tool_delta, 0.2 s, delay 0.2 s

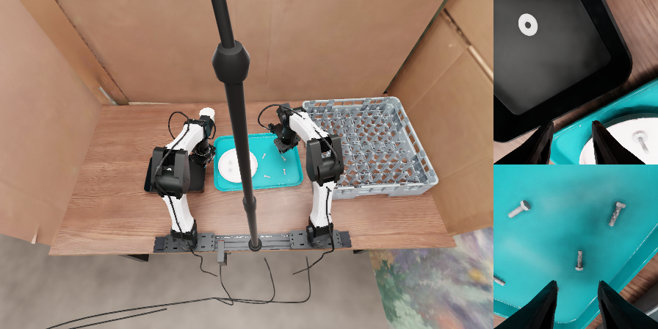R 156 909 580, -2 100 4, 82 0 57, 33. L -201 911 512, -6 100 -5, 54 7 84, 31. Camera 989, -1 87 49, 100 2 0

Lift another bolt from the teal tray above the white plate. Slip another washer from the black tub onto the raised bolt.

R483500526501494504501 L546468493494497506501
